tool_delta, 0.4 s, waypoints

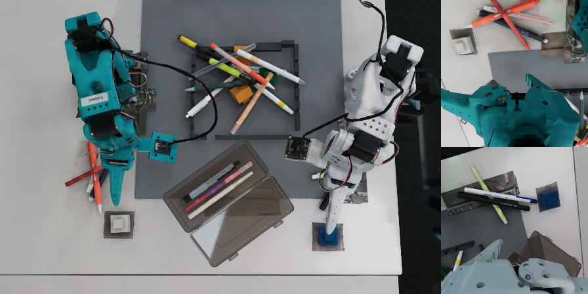R 146 735 67, -6 99 -9, -27 -10 -96, 114. L -186 756 105, -1 100 -6, 10 6 99, 99. Camera 863, -4 99 16, 100 4 0

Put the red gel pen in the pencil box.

R499500502 L475539502499499505489
